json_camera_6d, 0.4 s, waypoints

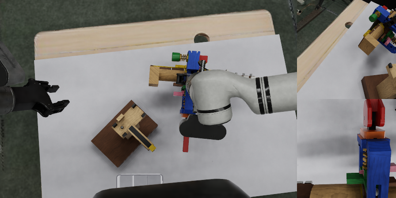R 114 -58 871, 3 -19 98, -100 -8 1, 26. L -206 -6 752, 48 -5 88, 60 75 -28, 38. Camera 1018, 0 -19 -98
{"right": {"position": [0.114, -0.058, 0.871], "rotation": [-0.073, 0.979, 0.189, -0.997, -0.077, 0.012], "gripper": 0.026}, "left": {"position": [-0.206, -0.006, 0.752], "rotation": [0.643, -0.658, -0.393, 0.597, 0.751, -0.282], "gripper": 0.038}}

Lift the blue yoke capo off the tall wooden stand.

{"right": {"position": [0.099, -0.055, 0.903], "rotation": [-0.017, 0.980, 0.199, -1.000, -0.016, -0.003], "gripper": 0.000}, "left": {"position": [-0.206, -0.006, 0.752], "rotation": [0.643, -0.657, -0.393, 0.596, 0.752, -0.281], "gripper": 0.038}}
